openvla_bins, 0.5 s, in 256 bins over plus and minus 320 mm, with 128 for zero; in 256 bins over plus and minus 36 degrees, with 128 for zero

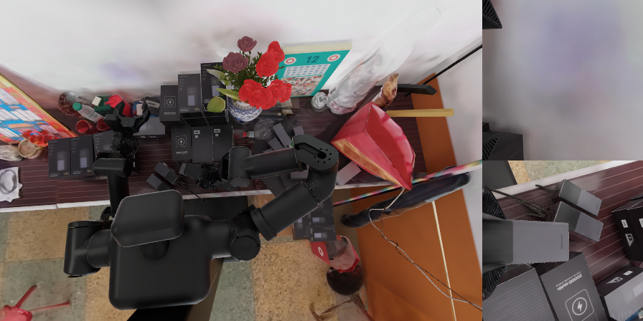R -184 63 986, -49 -3 87, 31 -94 14, 49. L -490 -280 1015, 6 -91 41, 100 6 0, 103. Camera 1216, 0 -15 -99

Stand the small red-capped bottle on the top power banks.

76 143 139 131 121 143 74 128 128 128 128 128 128 255
